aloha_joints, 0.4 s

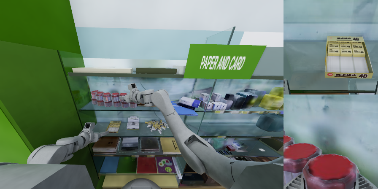R joints -52 -2 -31 -115 36 -67 -18, 419 171 405, 76 57 -31, 60 -80 0, 70. L joints 107 21 -18 -130 -28 55 1, 298 363 124, 82 0 -57, 0 -100 0, 119. Base. Camera -231 25 675, 94 -1 -35, -1 -100 2
[1.873, 0.369, -0.319, -2.262, -0.493, 0.956, 0.009, 0.99, -0.899, -0.033, -0.538, -2.003, 0.630, -1.174, -0.315, 0.58, 0.000, 0.000, 0.000]

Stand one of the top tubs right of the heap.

[1.873, 0.369, -0.319, -2.262, -0.493, 0.956, 0.009, 0.99, -0.891, -0.025, -0.532, -2.004, 0.630, -1.193, -0.319, 0.54, 0.000, 0.000, 0.000]
